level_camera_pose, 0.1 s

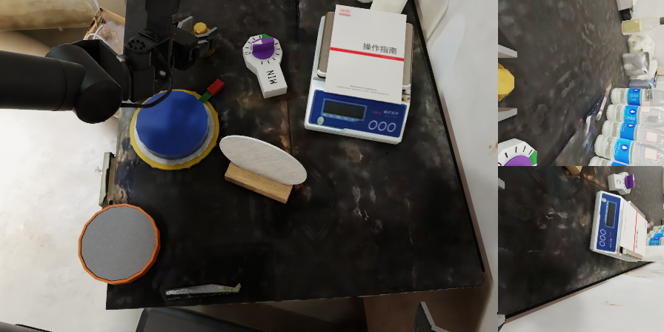R 291 587 25, 0 59 81, 100 0 0, 107. L -98 659 551, 43 45 78, 88 0 -48, 52. Camera 719, 0 93 36, 100 0 0
R573647256500559581600500500107 L475665388543545578588500452052

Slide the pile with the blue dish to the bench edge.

L475664387543545578588500452052
